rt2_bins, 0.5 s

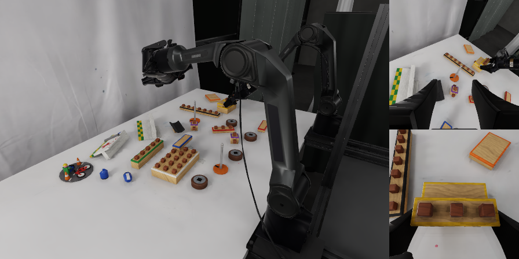R 441 -337 54, 71 -3 -70, -5 -100 -1, 95. L 470 97 275, 42 -80 -42, -76 -57 32, 48. Camera -47 715 497, 50 -73 -47, -83 -56 0

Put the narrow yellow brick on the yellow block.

0 127 128 127 130 129 128 117 128 128 128 128 128 128 129
